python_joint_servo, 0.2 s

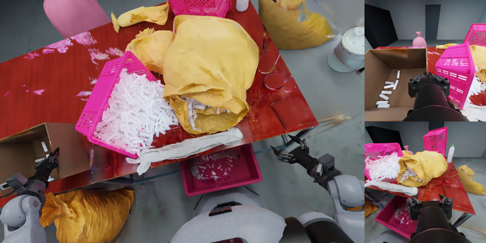R joints -116 72 70 136 25 -32 -38, 304 -316 152, 79 25 -56, 29 -96 -3, 90. L joints 149 -18 -116 -92 -82 29 13, 494 646 320, 85 3 -53, 4 -100 1, 5. Camera 158 -30 1056, 37 12 -92, -22 -95 -21
right.servo_j([-2.027, 1.256, 1.221, 2.368, 0.430, -0.556, -0.665])
right.gripper.move(0.090)
left.servo_j([2.601, -0.311, -2.025, -1.609, -1.429, 0.505, 0.226])
left.gripper.move(0.005)

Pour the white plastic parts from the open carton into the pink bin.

left.servo_j([2.597, -0.312, -2.027, -1.610, -1.425, 0.497, 0.222])
left.gripper.move(0.000)
